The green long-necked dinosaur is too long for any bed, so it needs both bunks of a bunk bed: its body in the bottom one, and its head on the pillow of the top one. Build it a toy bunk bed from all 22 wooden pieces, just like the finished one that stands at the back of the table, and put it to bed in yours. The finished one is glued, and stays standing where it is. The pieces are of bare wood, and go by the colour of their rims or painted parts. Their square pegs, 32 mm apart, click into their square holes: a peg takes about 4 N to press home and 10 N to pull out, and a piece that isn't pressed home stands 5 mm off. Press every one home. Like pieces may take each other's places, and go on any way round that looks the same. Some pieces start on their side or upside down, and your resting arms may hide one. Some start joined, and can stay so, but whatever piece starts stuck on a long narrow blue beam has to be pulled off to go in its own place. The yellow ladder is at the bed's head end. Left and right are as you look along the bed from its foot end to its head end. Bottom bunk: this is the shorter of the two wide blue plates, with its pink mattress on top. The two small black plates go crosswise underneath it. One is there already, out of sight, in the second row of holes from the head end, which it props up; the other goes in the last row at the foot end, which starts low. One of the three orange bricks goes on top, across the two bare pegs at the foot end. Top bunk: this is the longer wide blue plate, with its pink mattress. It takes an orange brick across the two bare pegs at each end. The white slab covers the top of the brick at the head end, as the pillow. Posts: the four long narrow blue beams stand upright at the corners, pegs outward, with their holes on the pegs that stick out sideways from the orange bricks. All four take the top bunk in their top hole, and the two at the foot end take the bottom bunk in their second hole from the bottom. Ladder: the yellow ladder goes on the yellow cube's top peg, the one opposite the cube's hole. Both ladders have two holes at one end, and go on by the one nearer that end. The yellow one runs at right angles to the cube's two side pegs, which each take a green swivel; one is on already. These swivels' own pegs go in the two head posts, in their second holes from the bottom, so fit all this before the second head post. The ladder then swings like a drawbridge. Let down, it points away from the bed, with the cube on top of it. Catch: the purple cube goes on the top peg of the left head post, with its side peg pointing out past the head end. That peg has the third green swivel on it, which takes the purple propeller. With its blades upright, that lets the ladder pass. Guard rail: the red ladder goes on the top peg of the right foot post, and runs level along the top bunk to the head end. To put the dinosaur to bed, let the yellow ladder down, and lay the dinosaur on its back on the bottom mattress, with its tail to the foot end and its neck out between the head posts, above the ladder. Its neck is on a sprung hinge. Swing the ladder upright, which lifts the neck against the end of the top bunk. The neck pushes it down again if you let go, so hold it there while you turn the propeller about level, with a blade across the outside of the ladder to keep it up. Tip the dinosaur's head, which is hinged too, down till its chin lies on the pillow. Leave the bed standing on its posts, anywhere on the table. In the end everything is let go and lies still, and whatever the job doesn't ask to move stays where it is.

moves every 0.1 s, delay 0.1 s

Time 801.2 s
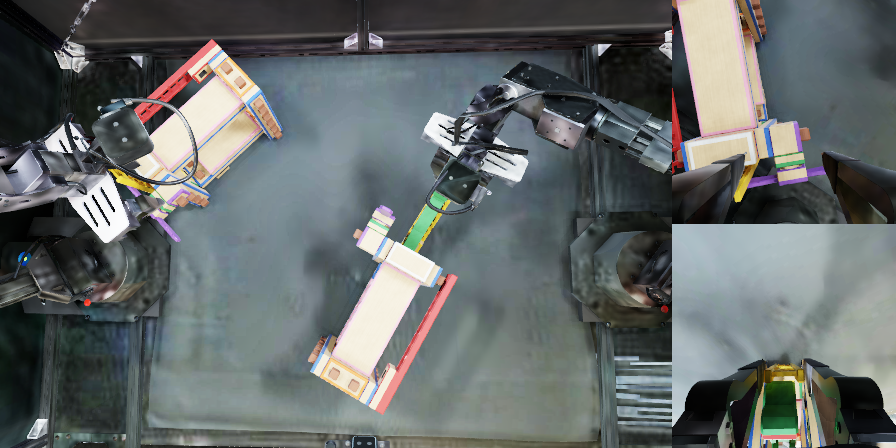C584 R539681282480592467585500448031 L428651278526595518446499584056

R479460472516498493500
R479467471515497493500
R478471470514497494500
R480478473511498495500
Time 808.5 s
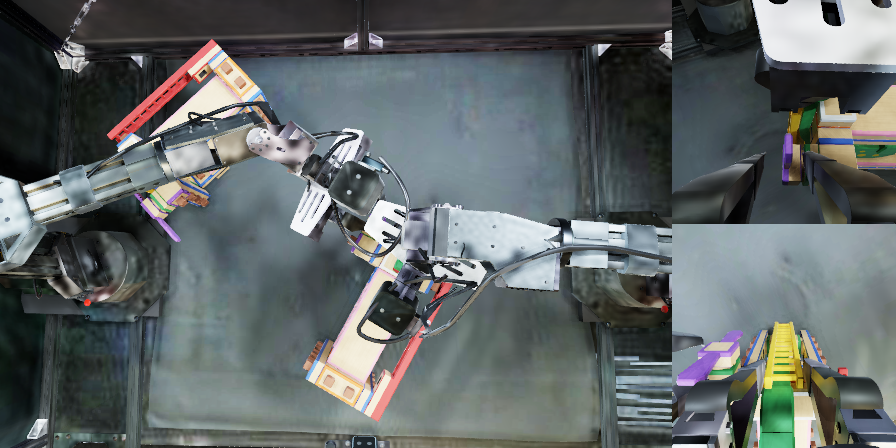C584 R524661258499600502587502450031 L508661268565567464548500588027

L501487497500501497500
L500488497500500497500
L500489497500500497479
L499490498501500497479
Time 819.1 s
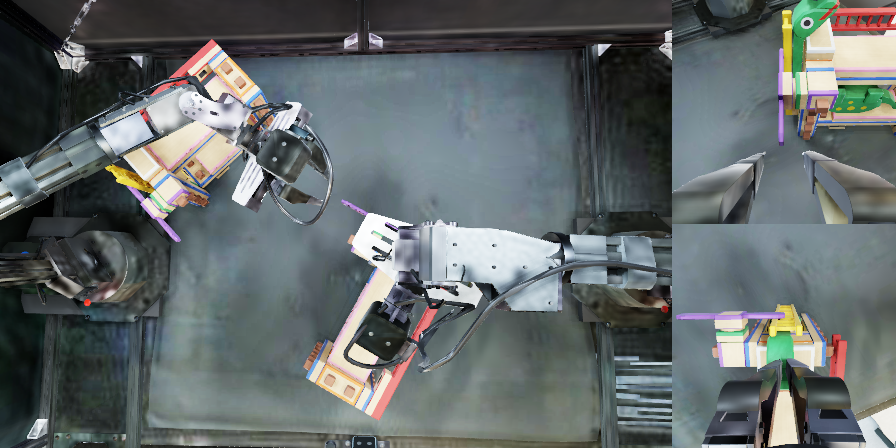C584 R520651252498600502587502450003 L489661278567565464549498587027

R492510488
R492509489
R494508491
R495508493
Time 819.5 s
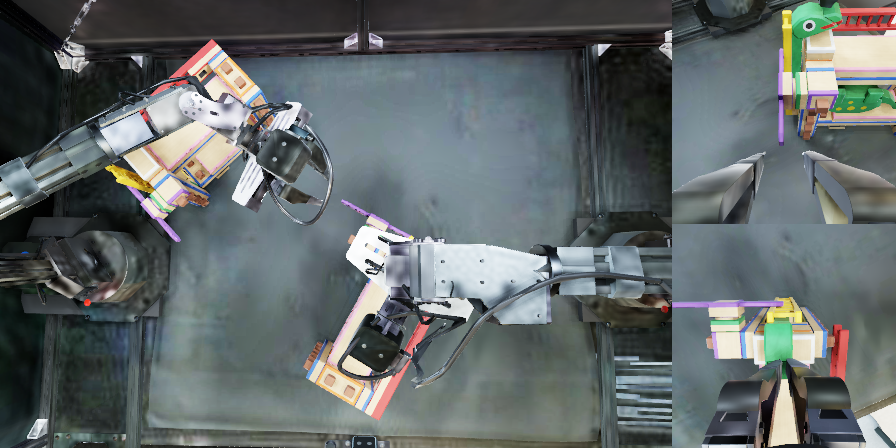C584 R519653249499600502587502450003 L489661278567565464549498587027

R495510494
R496510495
R497512495
R499513495
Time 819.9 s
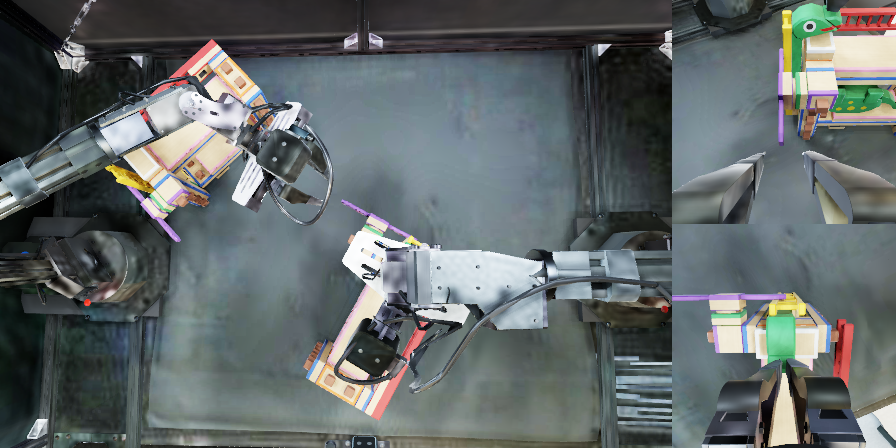C584 R517654248497600502587503450003 L489661278567565464549498587027

R499513496
R500511496
R500509497
R500508498
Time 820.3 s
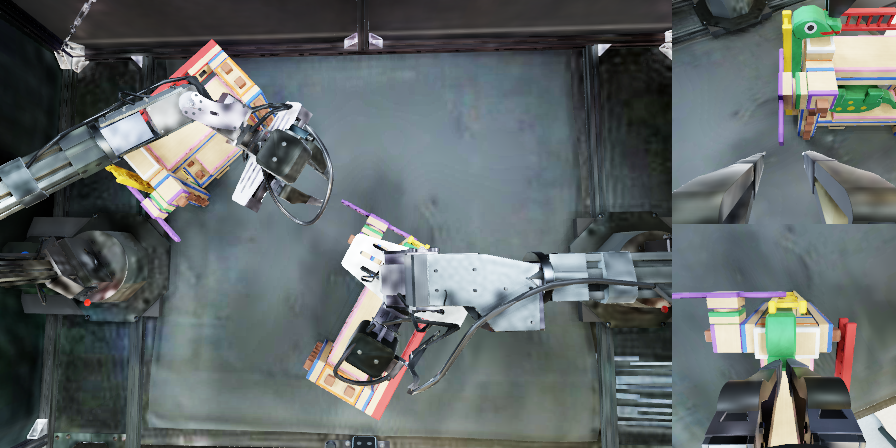C584 R517655247497600502587503450003 L489661278567565464549498587027

R500508498
R500508498
R500506498
R500503499
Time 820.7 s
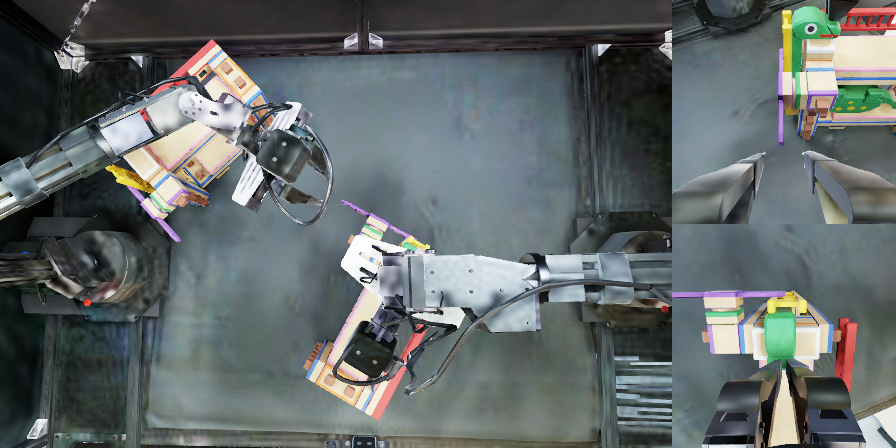C584 R517656247498600502587503450003 L489661278567565464549498587027

R500503499
R500503499
R500503499
R499496499 L494497487500497503500
R499490499 L488492474500495507500
R499488499 L488493472500497507500
R498481499 L485494470501497507500
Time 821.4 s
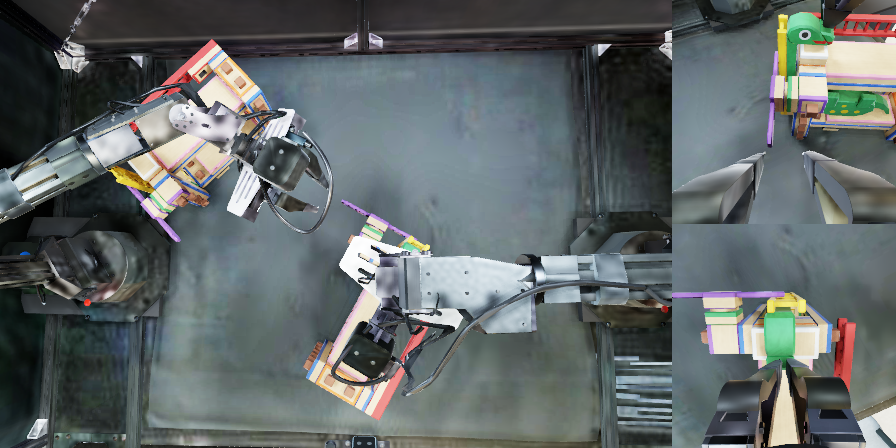C584 R517656247500600502587501450003 L487658271565568466545501589027

R497476499 L480494471501494508500
R498475499 L480493472501494508500
R505471500500502503500 L478493472502494507500
R512467500500504504500 L474493474503492506500
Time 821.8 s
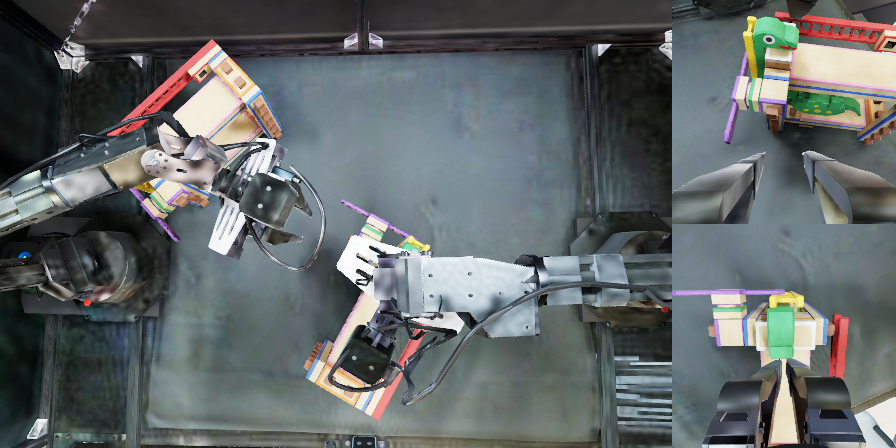C584 R517650246501600502587501450003 L481653262562573472537505593027

R514467500500504504500 L477493478503493504500
R523468500499506507500 L476493481503493502500
R532473500499508509500 L474494485503492502500
R539477499499509510500 L473493486503491501500
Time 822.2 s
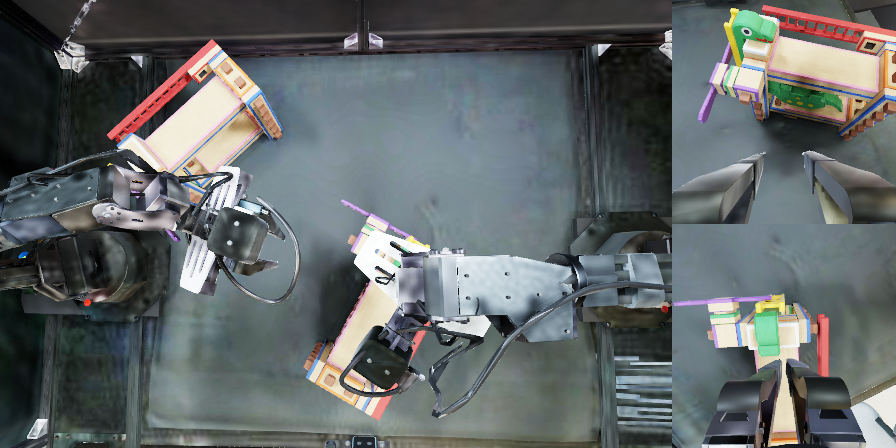C584 R524642246496600502582504443003 L472648254563575480526504596027

R541484500499510509500 L472493488503491499500
R542491500499510509500 L471493491503491498500
R542495500499510508500 L470493494503490497500
R542500500498510508500 L468494498503490496500
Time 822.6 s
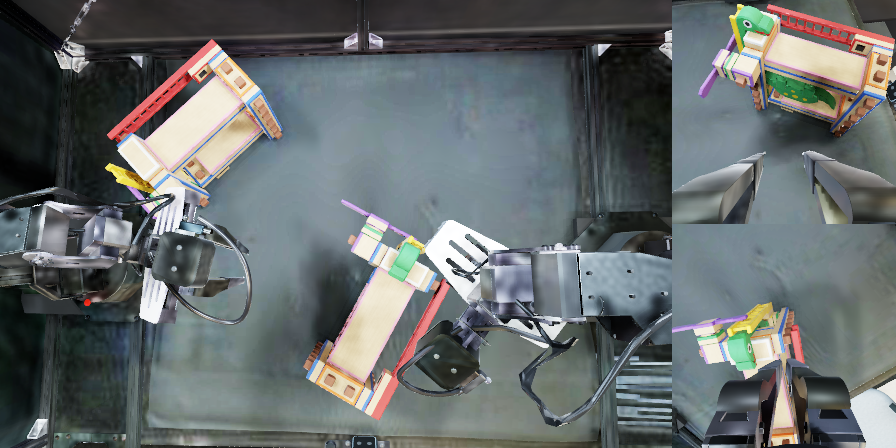C584 R539638246487599502574511433003 L461642249568573489513502599027

R542504500498510508500 L467495502504491495500
R541507500498510508500 L466496505504491494500
R539512500498510508500 L479501504503494497500
R537515500497509507500 L493505503503498500500
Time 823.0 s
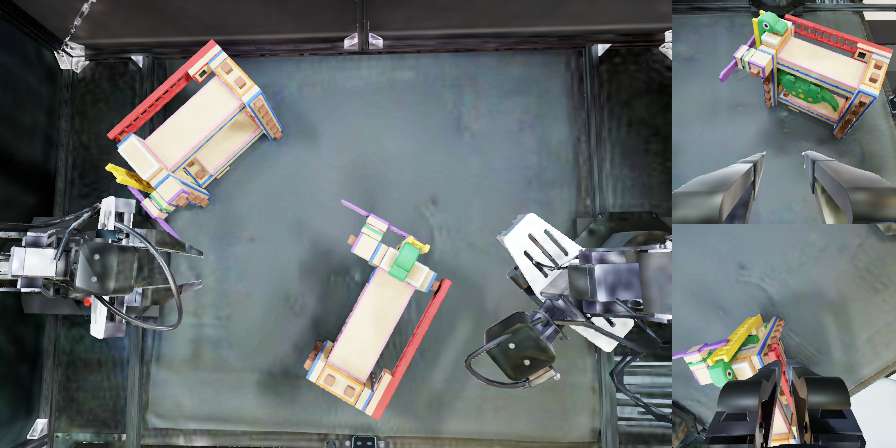C584 R553640246478598501563515424003 L449638248575566498503500600027

R533517500497508506500 L501508504503499502500
R523512501498506504500 L503510503502499503500
R517512501498506503500 L503509503502500503500
R515513502499505503500 L503509502502500503500
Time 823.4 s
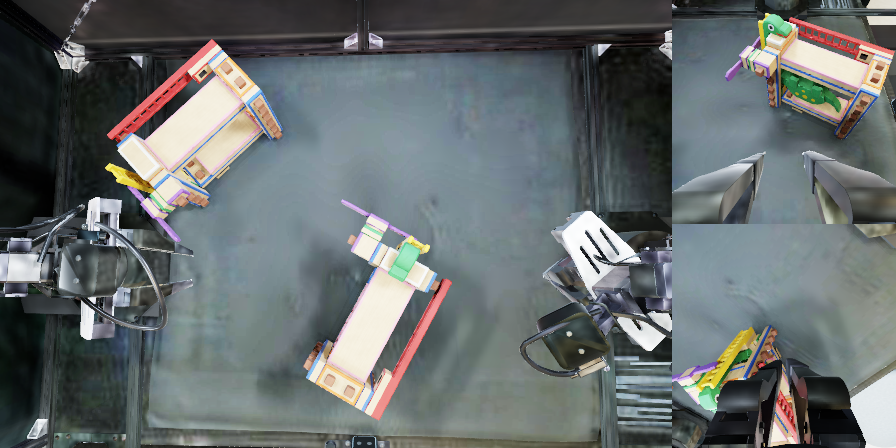C584 R563645246473596501556517419003 L449638249575566499502500600027

R513513501499505503500 L503508501501500503500
R510511501499504502500 L503506501
R508509501499503501500 L502503501
R506507501499502501500
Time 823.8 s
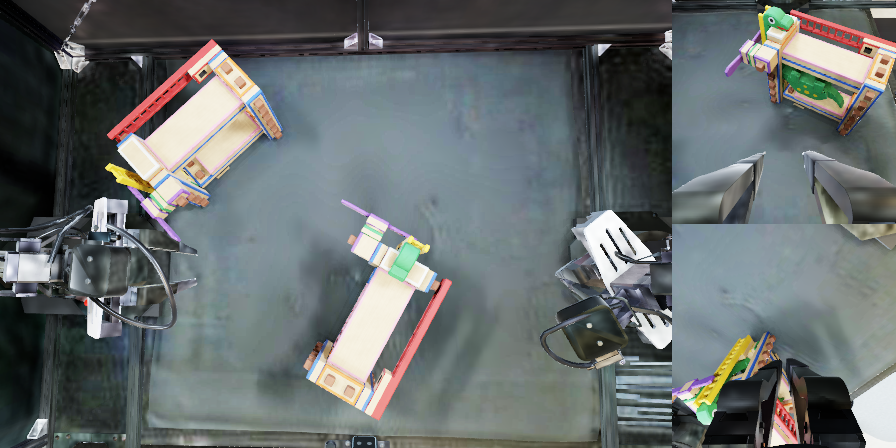C584 R568649247469595501552517416003 L450640249574568500502499600027

R505506501499503501500
R504506501499503501500
R504507502499503501500
R504507502
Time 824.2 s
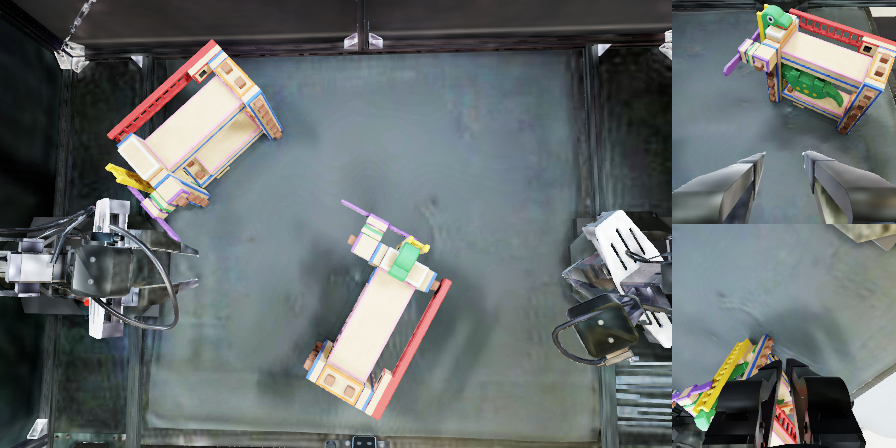C584 R571650247468595500550517415003 L450640249573568499502499600027

R502505501
R500503501
R498501501
R498501502
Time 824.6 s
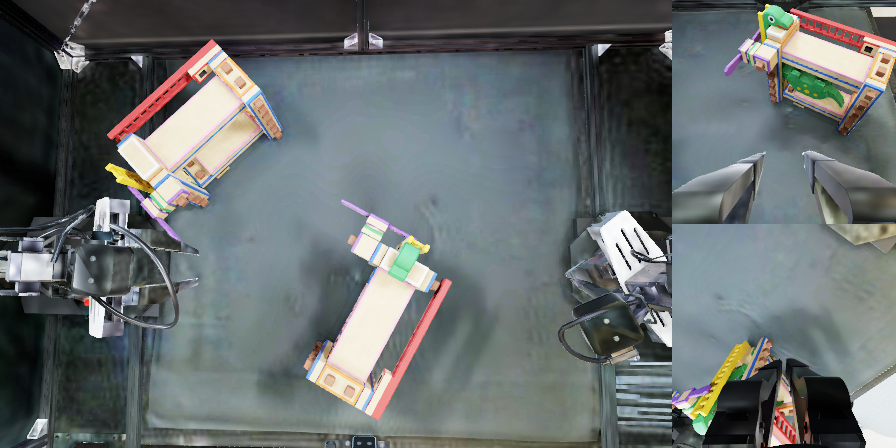C584 R572651246467594500549517415003 L450640249573568500502499600027

R497501502
R497501502
R498500501
hold
hold
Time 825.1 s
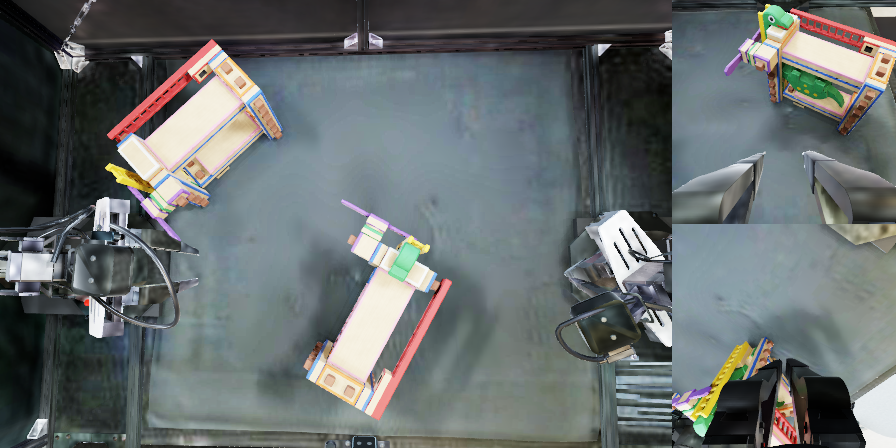C584 R572652247467595500549517415003 L450640249573568500502499600027

hold
hold
hold
hold
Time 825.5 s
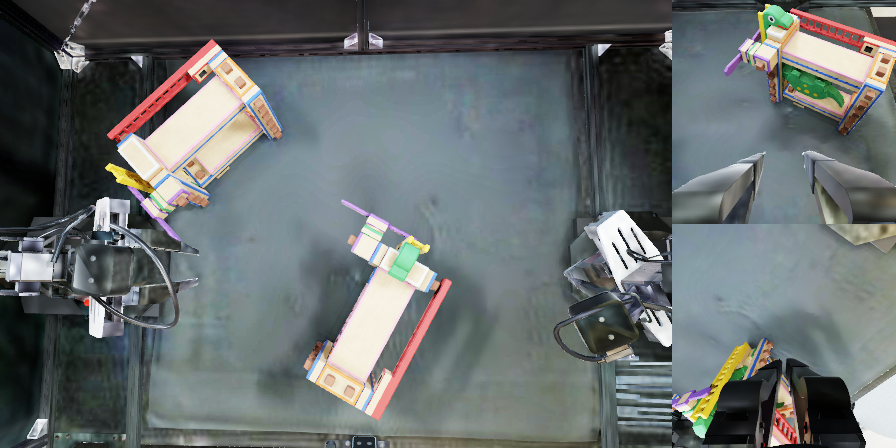C584 R572652247468595500549517414003 L450640249573568500502499600027

hold
hold
hold
hold
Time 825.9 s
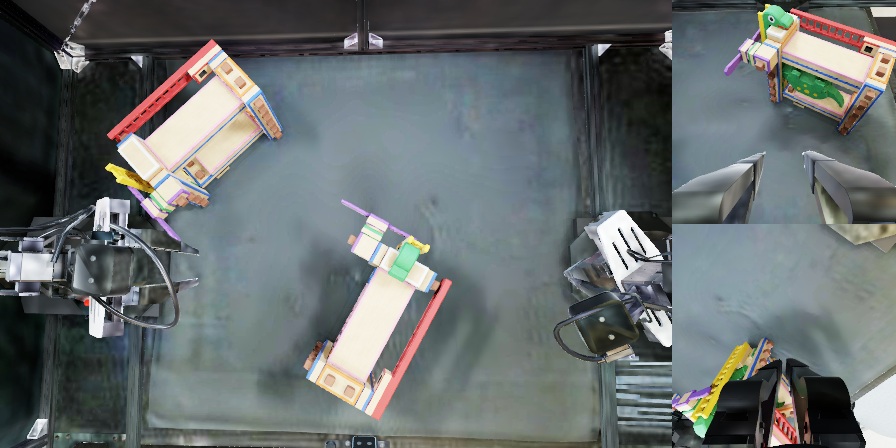C584 R571652247468595500549517414003 L450640249573568499502499600027

hold
hold
hold
hold
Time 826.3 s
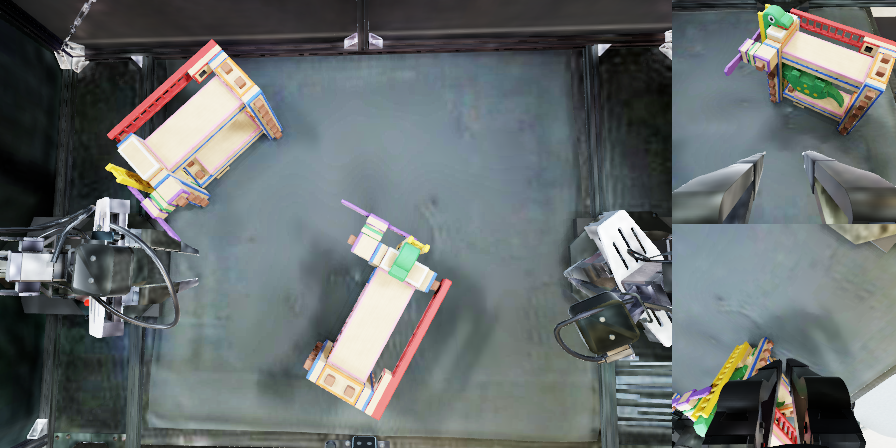C584 R571652247467595500549517414003 L450640249573568499502499600027

done
